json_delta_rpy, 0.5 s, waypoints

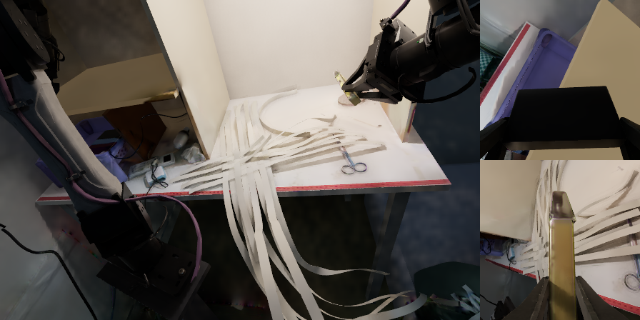R 348 50 196, 33 76 -56, 33 -65 -68, 19. L 184 715 277, -14 57 -81, 67 66 35, 81. Camera -88 1 422, 61 47 -63, 44 -87 -23

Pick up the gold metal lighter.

{"right": {"position": {"x": -23.6, "y": 39.8, "z": 81.8}, "rotation": {"roll": 24.2, "pitch": 11.0, "yaw": -2.7}, "grip": 0.00}, "left": {"position": {"x": 73.2, "y": 2.8, "z": -2.5}, "rotation": {"roll": 11.5, "pitch": 21.2, "yaw": -13.2}, "grip": 0.70}}
